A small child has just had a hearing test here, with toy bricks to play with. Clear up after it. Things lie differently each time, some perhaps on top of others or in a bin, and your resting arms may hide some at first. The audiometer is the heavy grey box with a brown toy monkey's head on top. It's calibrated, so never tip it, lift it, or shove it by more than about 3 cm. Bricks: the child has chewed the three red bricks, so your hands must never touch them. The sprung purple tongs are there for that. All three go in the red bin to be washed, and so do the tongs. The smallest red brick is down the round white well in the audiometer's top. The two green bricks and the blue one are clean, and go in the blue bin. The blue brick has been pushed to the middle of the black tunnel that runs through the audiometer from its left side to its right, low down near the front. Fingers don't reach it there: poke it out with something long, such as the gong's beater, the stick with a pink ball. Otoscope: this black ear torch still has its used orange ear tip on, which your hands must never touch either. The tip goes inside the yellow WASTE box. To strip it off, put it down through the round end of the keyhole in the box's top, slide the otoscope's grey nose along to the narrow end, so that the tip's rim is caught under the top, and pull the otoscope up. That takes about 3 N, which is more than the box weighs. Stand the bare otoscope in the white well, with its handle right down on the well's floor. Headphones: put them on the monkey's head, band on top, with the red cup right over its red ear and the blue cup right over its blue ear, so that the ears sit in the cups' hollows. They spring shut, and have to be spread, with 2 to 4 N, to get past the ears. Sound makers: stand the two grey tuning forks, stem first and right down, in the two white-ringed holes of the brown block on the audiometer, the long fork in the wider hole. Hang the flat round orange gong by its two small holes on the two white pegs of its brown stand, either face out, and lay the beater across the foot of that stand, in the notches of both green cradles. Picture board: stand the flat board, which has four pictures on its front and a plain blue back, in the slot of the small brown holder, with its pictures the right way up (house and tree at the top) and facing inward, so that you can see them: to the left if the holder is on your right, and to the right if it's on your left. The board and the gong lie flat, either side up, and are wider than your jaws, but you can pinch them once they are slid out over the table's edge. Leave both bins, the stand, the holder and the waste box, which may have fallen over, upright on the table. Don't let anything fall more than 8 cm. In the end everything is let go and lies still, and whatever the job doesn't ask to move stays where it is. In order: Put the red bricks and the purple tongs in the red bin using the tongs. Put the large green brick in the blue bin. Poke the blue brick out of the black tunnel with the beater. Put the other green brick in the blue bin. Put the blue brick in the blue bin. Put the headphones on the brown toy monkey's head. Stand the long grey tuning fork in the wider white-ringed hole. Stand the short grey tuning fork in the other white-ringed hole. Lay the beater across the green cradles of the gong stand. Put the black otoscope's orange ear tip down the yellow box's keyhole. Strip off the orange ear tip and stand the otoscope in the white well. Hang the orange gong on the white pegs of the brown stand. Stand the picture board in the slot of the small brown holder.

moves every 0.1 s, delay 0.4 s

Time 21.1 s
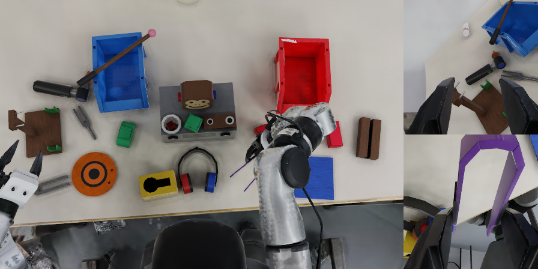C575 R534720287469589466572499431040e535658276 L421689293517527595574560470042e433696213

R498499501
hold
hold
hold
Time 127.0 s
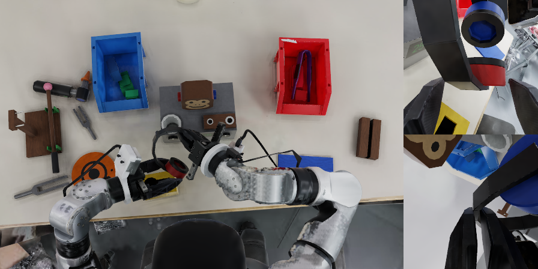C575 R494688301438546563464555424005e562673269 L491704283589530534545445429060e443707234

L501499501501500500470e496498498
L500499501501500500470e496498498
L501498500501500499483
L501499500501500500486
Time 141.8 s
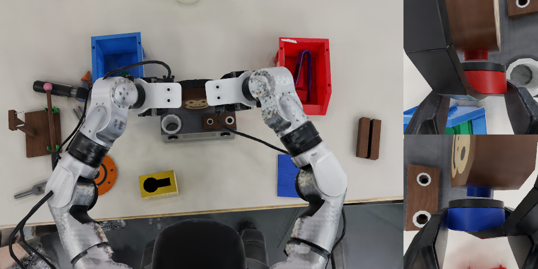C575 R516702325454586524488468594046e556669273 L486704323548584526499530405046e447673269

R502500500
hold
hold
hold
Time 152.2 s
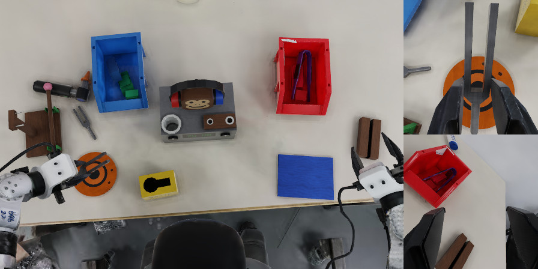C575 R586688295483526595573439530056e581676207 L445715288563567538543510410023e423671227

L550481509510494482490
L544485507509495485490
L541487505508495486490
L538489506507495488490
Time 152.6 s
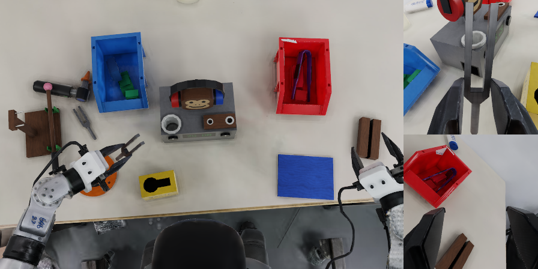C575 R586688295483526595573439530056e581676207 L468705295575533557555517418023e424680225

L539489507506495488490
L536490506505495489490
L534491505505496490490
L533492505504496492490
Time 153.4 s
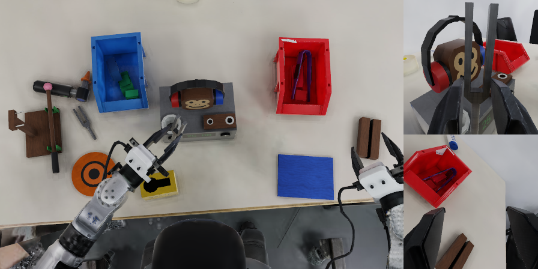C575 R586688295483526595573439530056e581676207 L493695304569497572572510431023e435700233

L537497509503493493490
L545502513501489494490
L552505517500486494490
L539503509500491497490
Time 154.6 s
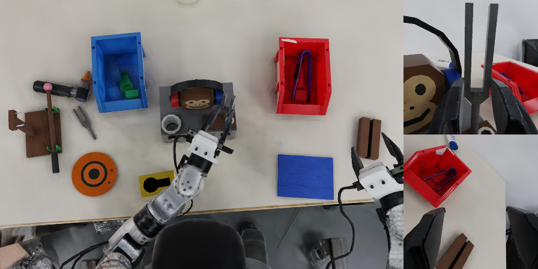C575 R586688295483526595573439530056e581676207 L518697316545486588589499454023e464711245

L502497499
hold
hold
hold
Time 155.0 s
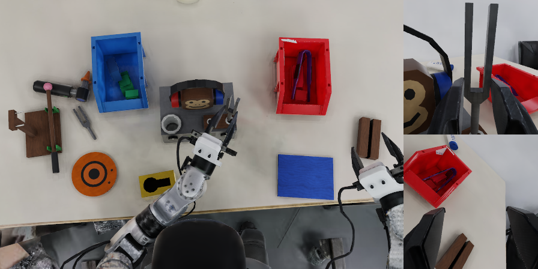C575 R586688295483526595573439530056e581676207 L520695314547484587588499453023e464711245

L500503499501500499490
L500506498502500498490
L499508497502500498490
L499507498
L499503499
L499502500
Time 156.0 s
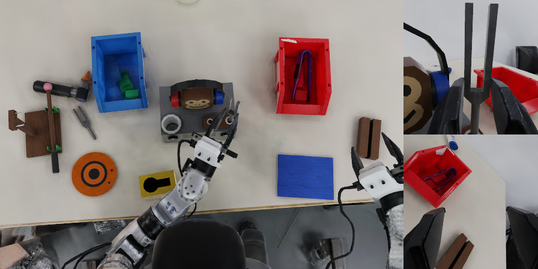C575 R586688295483526595573439530056e581676207 L520696313547481586588498452023e465712244

hold
hold
hold
hold
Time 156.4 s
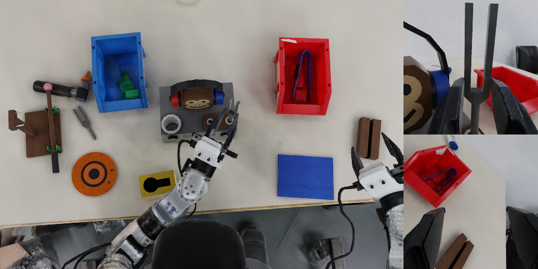C575 R586688295483526595573439530056e581676207 L520696313547481586588498452023e465712243

L500501500
L500502500501500501490
L500503500
L500503499
L500503499
L501503500
L501506500
L501507500
L500505500
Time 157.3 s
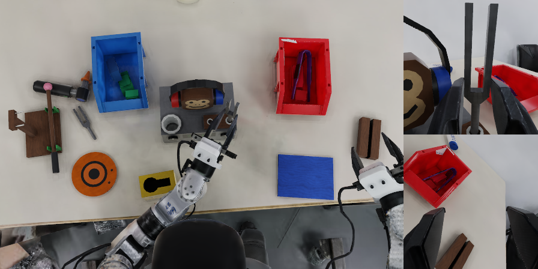C575 R586688295483526595573439530056e581676207 L520697313547481586588499452023e465712243

L501505500
L501507500
L500506500
L500506500
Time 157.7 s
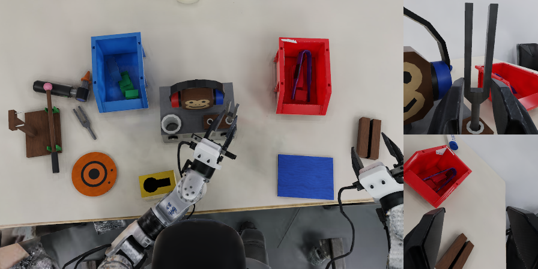C575 R586688295483526595573439530056e581676207 L520699313547481586588499452023e465712243

L501506500
L501506500
L500506500
L500507500
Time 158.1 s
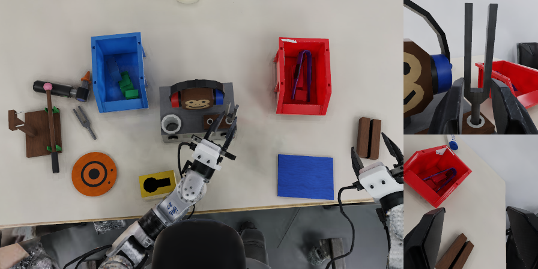C575 R586688295483526595573439530056e581676207 L520701313547481586588499452023e465712242

L501506500
L501506500
L501505500
L501505500
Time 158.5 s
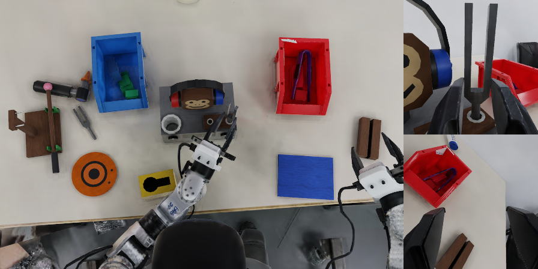C575 R586688295483526595573439530056e581676207 L520703313547480586588499452023e465712242

L501505500
L501505500
L501505500
L501505500
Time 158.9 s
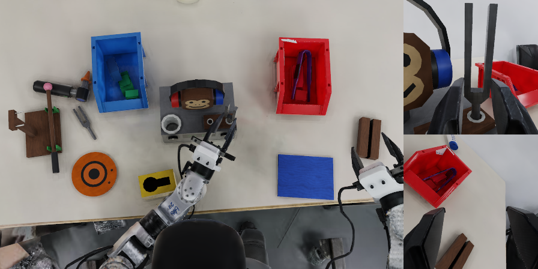C575 R586688295483526595573439530056e581676207 L520703313547478586588499452023e466713242

L500500500500500500490
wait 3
L500501500500500500514
L500501500500500500514
L500499500500500500510
L500493500
L500494500
L500495500
L500496500
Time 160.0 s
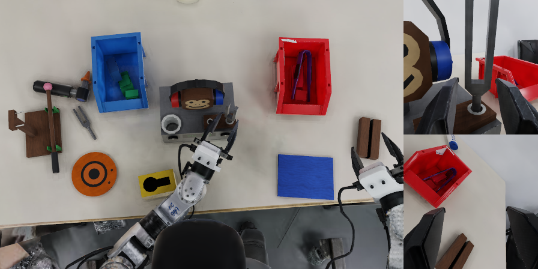C575 R586688295483526595573439530056e581676207 L520705313547481586588499452035e466713242

L500497500
hold
L495497492
L491495485
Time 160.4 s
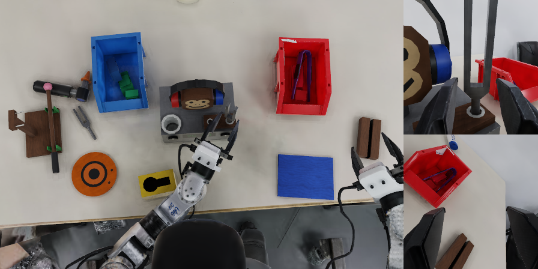C575 R586688295483526595573439530056e581676207 L520704313547480586588499452036e466713242

L491494482
L496495487
L497497490
L496499490
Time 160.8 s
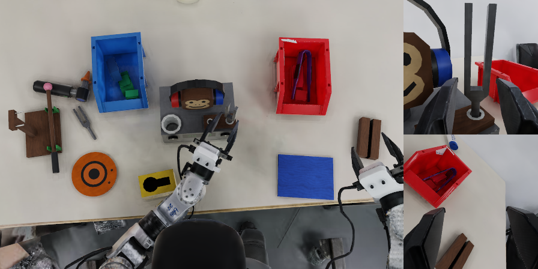C575 R586688295483526595573439530056e581676207 L519703312547479586588499452036e465713241

L496499490
L496499491
L496500492
L496500492
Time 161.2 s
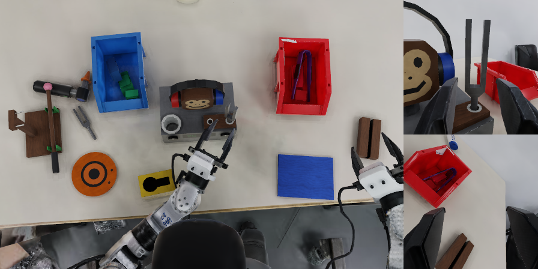C575 R586688295483526595573439530056e581676207 L517701307547479586588499452036e461713237

L497500492
L498501494
L499502496
L499503498
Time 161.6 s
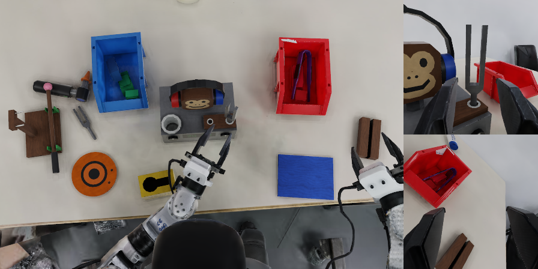C575 R586688295483526595573439530056e581676207 L515700304547479586587499452036e459713235

L499503499
L499504499
L500504499
L500503499
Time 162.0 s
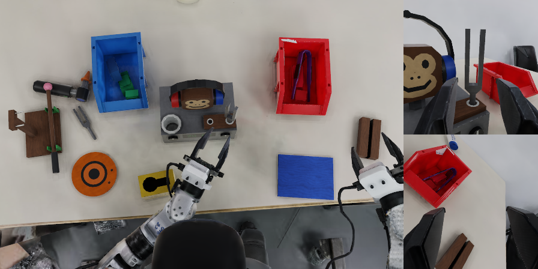C575 R586688295483526595573439530056e581676207 L515699303547478585587499451036e458713234

hold
hold
hold
hold
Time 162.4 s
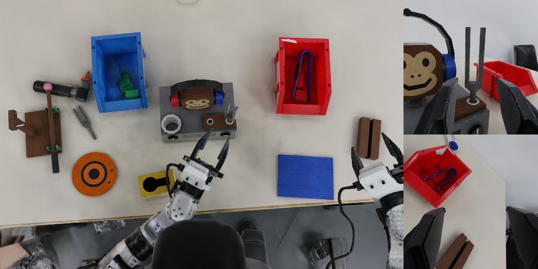C575 R586688295483526595573439530056e581676207 L514699303547479586588499452036e458713233

L479505506490493498500
L457510511480486495500
L442511514474480494500
L440511514474478495500
L440512513475477497500
L439515512475476498500
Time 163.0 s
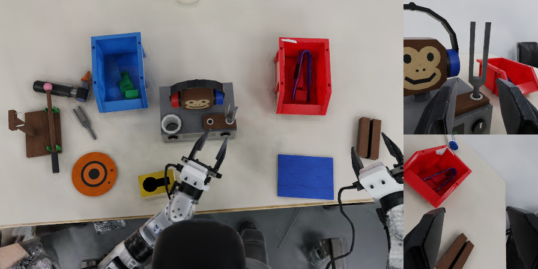C575 R586688295483526595573439530056e581676207 L511701303543485589590496456036e458713232

L439516511477476500500
L439516510478477501500
L439518509479478502500
L439519508480479502500
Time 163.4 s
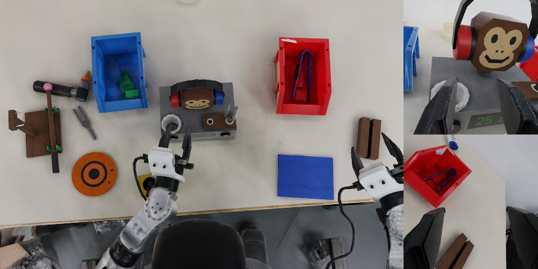C575 R586688295483526595573439530056e581676207 L490705308516513598597482486036e455713229

L434524507479478502500
L429527507478478501500
L425528507477478500500
L425528506477478499500
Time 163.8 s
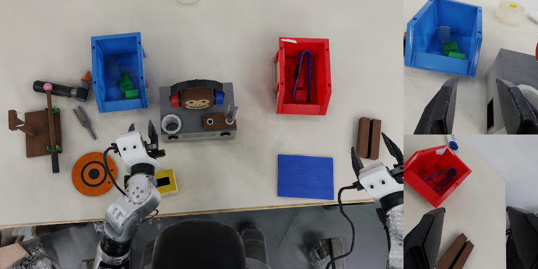C575 R586688295483526595573439530056e581676207 L469710312488537592597484519036e456713235

L451520502485486498500
L478512499492493498500
L495503499
L498499501
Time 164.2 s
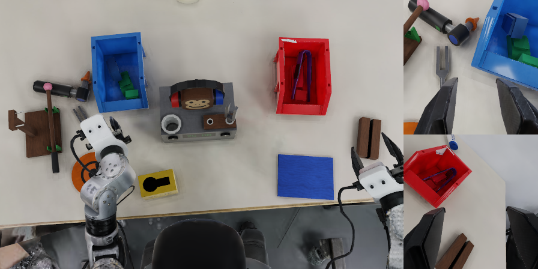C575 R586688295483526595573439530056e581676207 L445718315465557574589495546036e454710242

L499498502
L499498502
L499498502
L499498501
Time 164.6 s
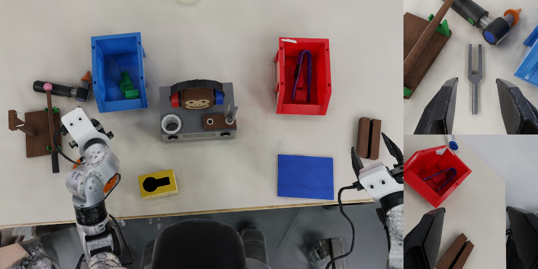C575 R586688295483526595573439530056e581676207 L436723314459565564584500555036e452708246

hold
hold
hold
L497509505
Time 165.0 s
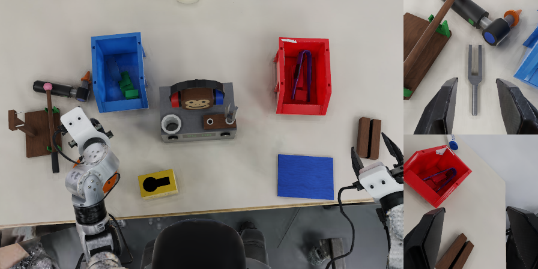C575 R586688295483526595573439530056e581676207 L436723315459565564584499555036e452707246

L494519509501501500500
L492523510
L493523508
L494520507
L494518507
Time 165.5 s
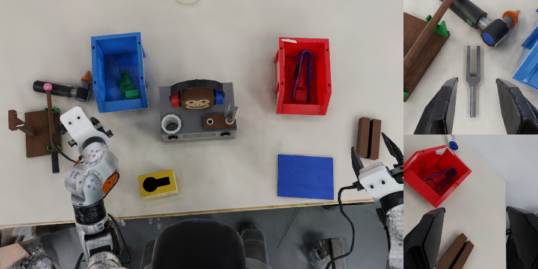C575 R586688295483526595573439530056e581676207 L436724316460565565584497554036e451707246

L496511504
L498504502
L499500501501500501471
L500500500501500501471
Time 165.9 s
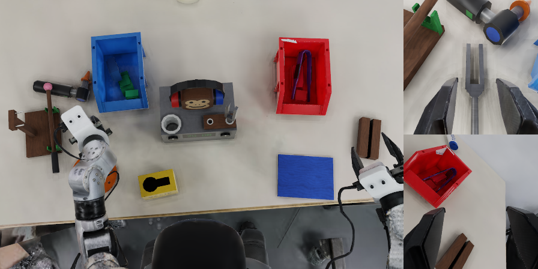C575 R586688295483526595573439530056e581676207 L433731319461565565584497554036e451707246

L500500500500500501484
L500500500500500501490
L500500500500500500490
L500500500500500500490
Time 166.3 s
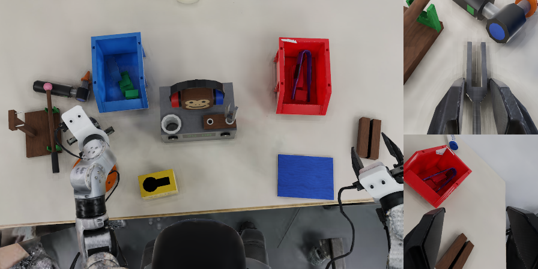C575 R586688295483526595573439530056e581676207 L433733320460565565584497554021e451707246

L500488500
L500475500
L501465501
L500462501
L500476499
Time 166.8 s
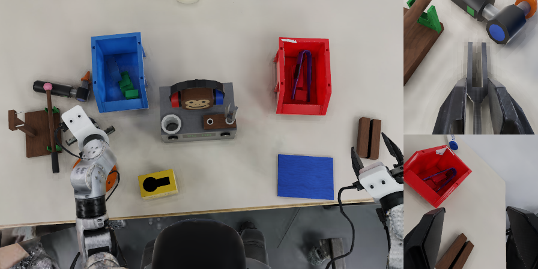C575 R586688295483526595573439530056e581676207 L433733320460565565584498554018e450707247

L500489499
L499497499
L500498500
L500498501
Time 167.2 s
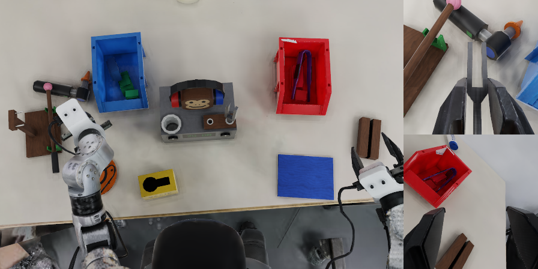C575 R586688295483526595573439530056e581676207 L433722320459564565584498554018e450705250

L500498501
hold
hold
hold
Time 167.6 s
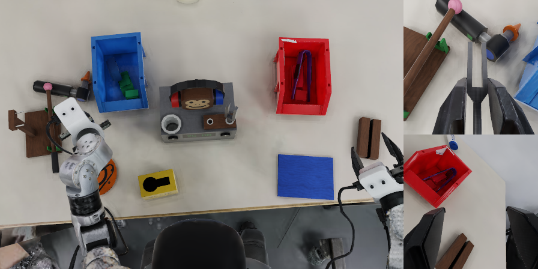C575 R586688295483526595573439530056e581676207 L433721320459565565584498554018e450704250

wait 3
R482504499499496514500 L515492494507512504490
R465509498498492528500 L531485489514524508490
R450512498497489539500 L545480485517534510490
R447513498496487541500 L553476487517537510490
R445514497494487541473 L554477488515538510490
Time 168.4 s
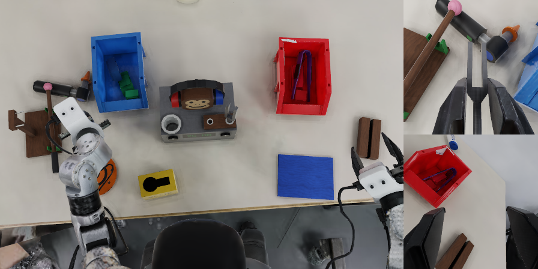C575 R585688295483526595574440530056e581676207 L433721319460564566585498553018e449705249

R445514496493486540473 L555480488513538510490
R444514495492486540485 L554483487511538510490
R444513495492485540500 L554486485509538510490
R443513494491485540500 L552487485509538511490
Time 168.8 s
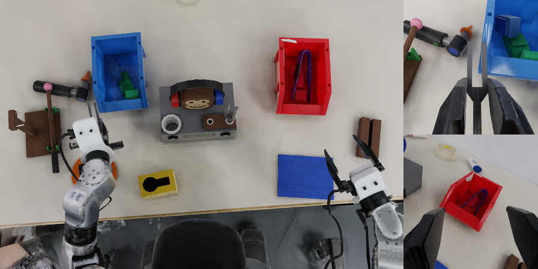C575 R570692294462516591588476541050e579681207 L447715314484548586598502517018e443706236

R442512494491484539500 L551488484509537511490
R441511493489484539500 L549489483509537512490
R441511493489483539500 L549489482509537512490
R441512493487483538500 L548489482510537513490
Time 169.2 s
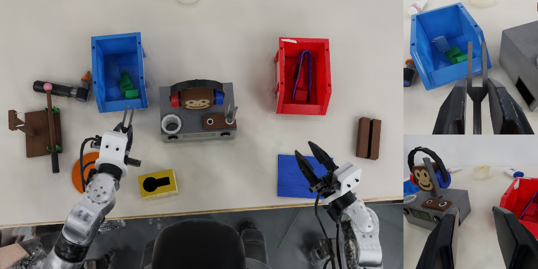C575 R553696294445500584582521553030e576690210 L465709309522537590595515471018e436701230

R441511493487483538500 L547490481510536513490
R440509492486483537500 L544492481510535513490
R440508491486483537500 L543494481510535513490
R458505492490487524500 L526499488506522509490
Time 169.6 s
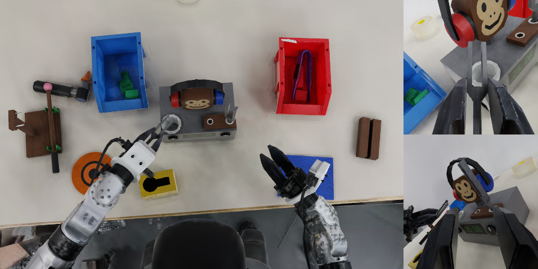C575 R534700293437480575553560560030e569700214 L484704304557533575568533434018e431695233

R476502493495491511500 L509504495502508505490
R488498494499494503500 L499505500
R490496495501496502500 L498502502
R491496495501496502500 L498501502
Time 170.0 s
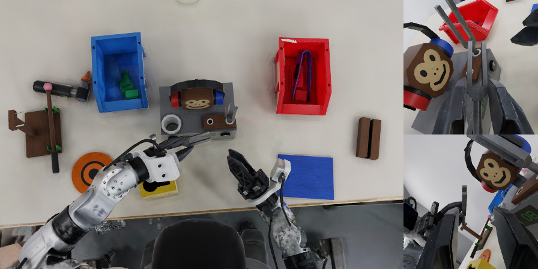C575 R516703292439463570512583554030e559708217 L500699297580534549529550418018e431691242

R491496496501497502500 L498501503
R493497497501497501500 L498500503
R496497498 L498500502
R498498498 L498500502
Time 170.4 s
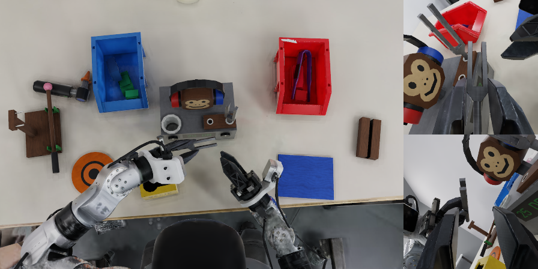C575 R514704291438463569507585552030e557709218 L502700296581536545523551417018e432691244

R499499499 L498500502
hold
hold
hold
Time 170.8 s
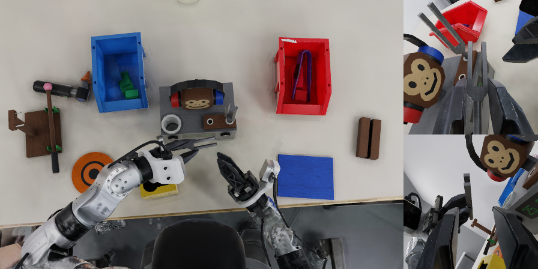C575 R512704291437461567504585553030e557710218 L501700296581536546524551417018e432691244

hold
R494496506502500499500
R489492512504500498500
R487491516504501497500
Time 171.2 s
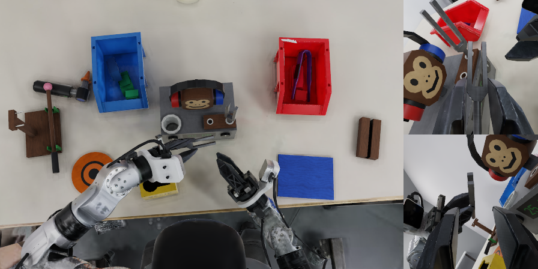C575 R512703290437461567504585553030e557710219 L501700297581536547524551418018e432691244

R489495515502501497500
R492498510
R494499508
R494498508
R494497508
